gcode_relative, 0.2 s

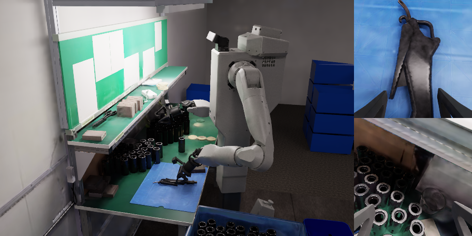R 446 -241 290, 94 0 -34, 11 -95 29, 89. L 361 147 39, 58 -14 -80, -26 -97 -2, 58. Camera 557 1793 1029, -11 -93 -34, -99 11 0

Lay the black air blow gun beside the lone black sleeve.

T2 G91 G1 X-0.5 Y-1.8 Z-8.0 A-0.1 B0.5 C-0.3 S55.7
